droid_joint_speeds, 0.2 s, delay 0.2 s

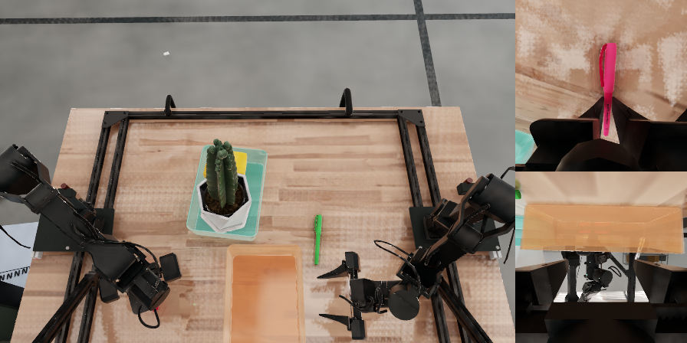R joints 50 105 22 55 47 19, -179 -142 82, 2 95 -32, -100 1 -2, 79. L joints -33 89 39 -39 0 32, -139 289 22, -1 1 -100, -33 94 1, 10. Camera -317 -10 1010, 45 2 -90, 1 -100 -2

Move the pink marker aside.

[0.00, 0.00, 0.00, 0.00, 0.00, 0.00, 0.00, -0.01, -0.01, -0.04, 0.05, 0.00, 0.03, 0.66]
